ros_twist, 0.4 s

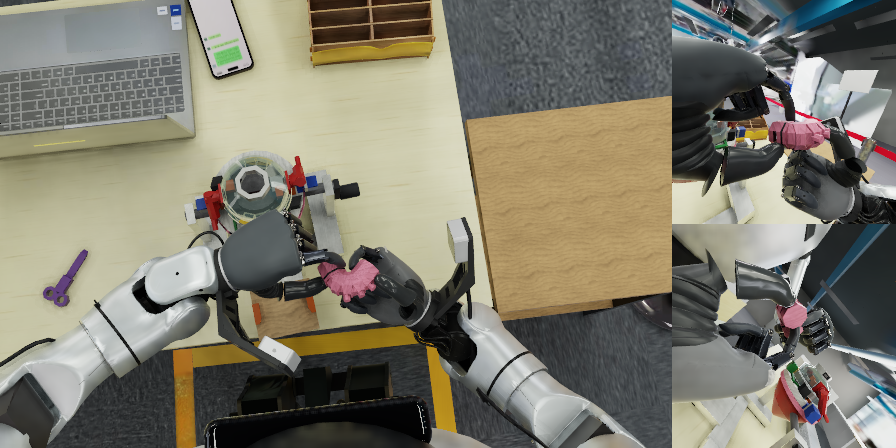R 270 -100 267, -8 53 84, 64 67 -36, 24, tips 66 97 112, 68 125 144, 46 91 76, 21 106 83, 1 113 79. L 276 -51 263, -5 -81 -59, -47 54 -70, 25, tips 59 -111 96, 57 -141 125, 32 -104 59, 13 -114 66, -8 -116 61. Camera 140 -43 1233, 20 -2 -98, -12 -99 0

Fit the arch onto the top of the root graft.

right_twist: {linear: {x: 0.000, y: 0.001, z: 0.000}, angular: {x: 0.00, y: 0.00, z: 0.00}}
right_gripper: {position: 0.039}
right_thumb: {thumb_x: 0.007, thumb_y: -0.015, thumb_z: 0.022}
right_index: {index_x: 0.000, index_y: 0.000, index_z: 0.000}
right_middle: {middle_x: 0.000, middle_y: 0.000, middle_z: 0.000}
right_ring: {ring_x: 0.000, ring_y: 0.000, ring_z: 0.000}
right_little: {little_x: 0.000, little_y: 0.000, little_z: 0.000}
left_twist: {linear: {x: -0.005, y: -0.003, z: -0.001}, angular: {x: 0.00, y: 0.00, z: -0.03}}
left_gripper: {position: 0.000}
left_thumb: {thumb_x: 0.000, thumb_y: 0.000, thumb_z: 0.000}
left_index: {index_x: 0.000, index_y: -0.002, index_z: 0.001}
left_middle: {middle_x: 0.000, middle_y: 0.000, middle_z: 0.000}
left_ring: {ring_x: 0.000, ring_y: 0.000, ring_z: 0.000}
left_little: {little_x: 0.000, little_y: 0.000, little_z: 0.000}
